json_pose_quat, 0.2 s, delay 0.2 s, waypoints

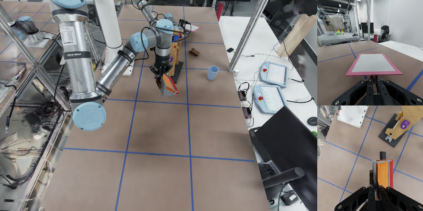R 387 -447 317, -5 -2 -100, 93 37 -5, 7. L 609 460 78, 45 77 -45, 87 -50 0, 9. Camera 414 -1141 1008, -3 58 -82, 100 6 0
{"right": {"position": [0.387, -0.447, 0.317], "rotation": [0.014, -0.560, -0.828, 0.022], "gripper": 0.007}, "left": {"position": [0.609, 0.460, 0.078], "rotation": [0.261, -0.738, -0.427, -0.452], "gripper": 0.009}}

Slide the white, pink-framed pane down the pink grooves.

{"right": {"rotation": [0.012, -0.558, -0.830, 0.020], "gripper": 0.000}, "left": {"position": [0.604, 0.412, 0.118], "rotation": [0.249, -0.727, -0.463, -0.441], "gripper": 0.000}}
